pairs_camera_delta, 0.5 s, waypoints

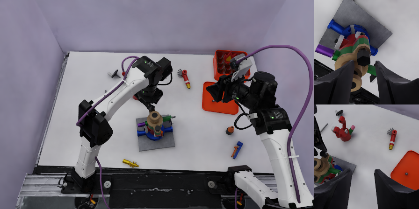R 205 -67 768, -53 -52 67, 85 -37 39, 34. L -26 -2 907, -16 32 93, 67 -66 34, 33. Camera 965, 0 -51 -86

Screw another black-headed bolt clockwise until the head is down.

R: position x=+0 y=+0 z=+0 rotation rx=+0.1 ry=+0.1 rz=+0.0 grip=-1 | L: position x=-1 y=+11 z=+14 rotation rx=-1.9 ry=-1.7 rz=+1.0 grip=-1
